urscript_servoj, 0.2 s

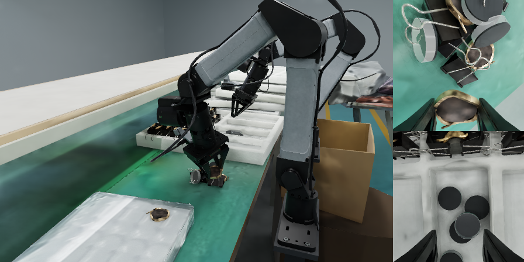R joints -5 65 42 -42 -7 1, 261 -231 114, 43 9 -90, -5 -99 -12, 43. L joints -8 91 53 -57 20 27, 226 143 59, -12 -32 -94, -54 -78 33, 41. Camera 1 836 411, 34 -88 -32, -93 -36 -1
servoj([-0.0907, 1.1301, 0.7410, -0.7385, -0.1254, 0.0234]) # right
rq_move(142) # right
servoj([-0.1354, 1.5847, 0.9253, -0.9915, 0.3406, 0.4708]) # left
rq_move(149) # left

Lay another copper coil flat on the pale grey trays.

rq_move(144) # right
servoj([-0.1352, 1.5168, 1.0326, -1.1120, 0.3589, 0.5013]) # left
rq_move(163) # left
